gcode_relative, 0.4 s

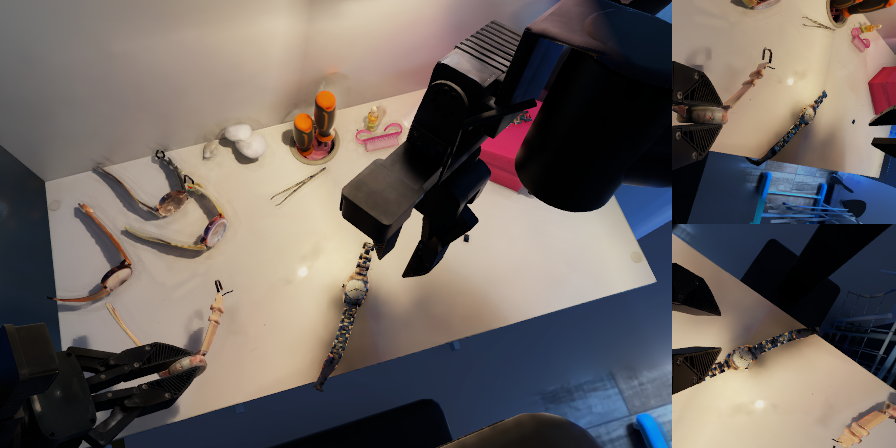R 306 -102 122, -24 22 -95, 84 54 -9, 29. L 255 165 89, 11 -71 -69, -96 -25 11, 16. Camera 163 13 698, 33 -9 -94, -27 -96 0

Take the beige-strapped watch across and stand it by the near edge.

T1 G91 G1 X0.0 Y0.0 Z0.0 A0.0 B0.0 C0.0 S29.5
T2 G91 G1 X5.1 Y-50.3 Z0.7 A-0.4 B-0.1 C-5.7 S0.0
